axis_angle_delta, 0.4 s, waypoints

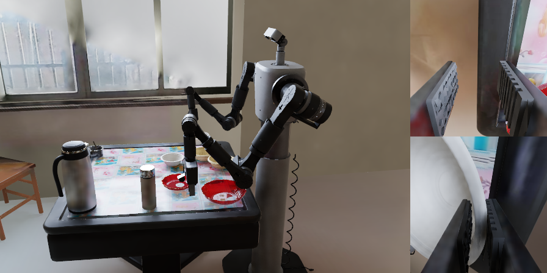R 396 -469 90, -7 48 -87, 11 -87 -49, 11. L 480 434 145, -3 1 -100, 2 -100 -1, 30. Camera 567 1775 878, -10 -93 -34, -99 11 0

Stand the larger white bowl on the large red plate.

right position: 15.1 19.2 4.1; rotation: -0.75 -0.21 0.62 2.0; gripper: 0.7
left position: 0.0 0.1 0.0; rotation: -0.06 0.84 0.54 0.2; gripper: 3.0
